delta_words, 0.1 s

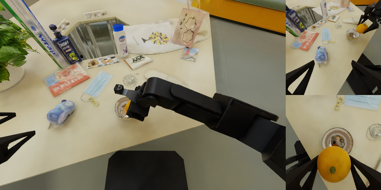R -38 441 197, -41 91 9, 25 2 97, 76. L -359 333 94, 41 64 65, 84 1 -54, 99. Base. Camera 549, 0 86 50, 100 0 0

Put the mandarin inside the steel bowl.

R left 31 down 3 away 12 tipaway 0 close 4 L right 0 B500500501
